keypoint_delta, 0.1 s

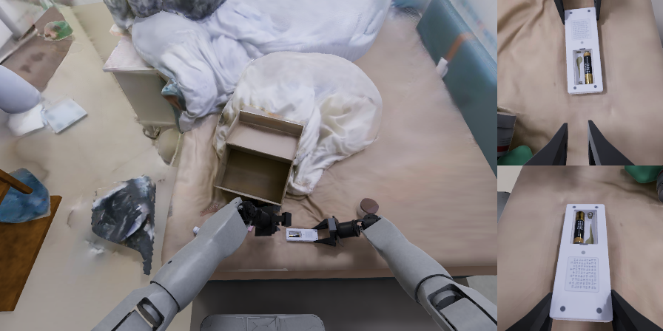R 269 961 287, -85 53 -1, -2 -1 100, 46. L 110 897 298, 61 80 2, -10 10 -99, 16. Base. Camera 976, 0 84 54, 100 0 0

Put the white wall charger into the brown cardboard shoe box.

R500500500500500513500500487 L465497506481516500490504527 B500500500
